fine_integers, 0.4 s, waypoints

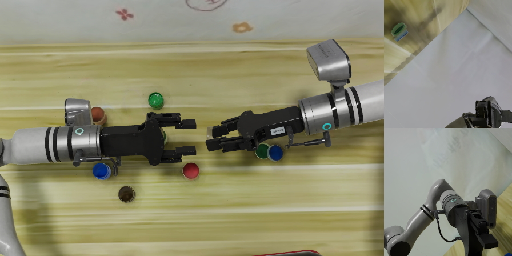R 285 -22 240, -6 96 -27, 66 -16 -73, 34. L 292 27 230, -5 -100 -6, 72 -7 69, 46. Camera 157 32 863, 23 -3 -97, -11 -99 0
28467,-2231,24028,-17267,-6987,-4468,3421,29186,2709,23006,15524,6164,-6480,4567

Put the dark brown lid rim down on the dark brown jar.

28469,-2242,24018,-17260,-6984,-4475,2344,29175,2601,23763,15122,6290,-6849,4599
